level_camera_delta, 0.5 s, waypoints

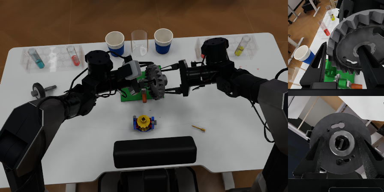R 49 615 382, -94 32 6, 16 61 -78, 55. L 17 599 402, 91 21 36, 27 37 -89, 47. Camera 819, -1 88 47, 100 1 0

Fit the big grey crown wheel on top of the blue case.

R498500499500500500458 L500500500500500500453
